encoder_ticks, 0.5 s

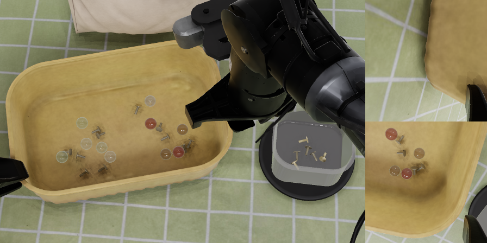R joints 33 119 -98 -1 70 7, 362 -66 99, 7 5 -100, 42 -91 -1, 19. L joints 8 102 -35 -83 52 52, 299 186 65, 40 -71 -58, 28 -50 82, 13. Camera 14 -15 865, 40 2 -91, 4 -100 -1
2425,3402,934,2038,2841,2127,19,2143,3209,1649,1104,2641,2645,13

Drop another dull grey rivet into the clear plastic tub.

2494,3501,793,2038,2863,2038,20,2143,3209,1649,1104,2641,2645,11
